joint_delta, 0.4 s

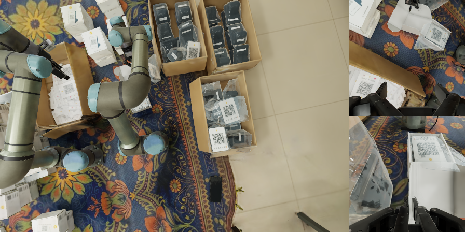R joints 83 -56 82 -77 -99 -10, 509 -203 92, -63 -8 -77, -12 99 0, 9. L joints 69 -87 81 -74 -104 -142, 457 126 364, -27 -16 -95, -80 -52 31, 88. Camera 68 -365 1240, 7 -1 -100, -21 -98 0

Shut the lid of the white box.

R504455538450510486491 L500500500500500500499
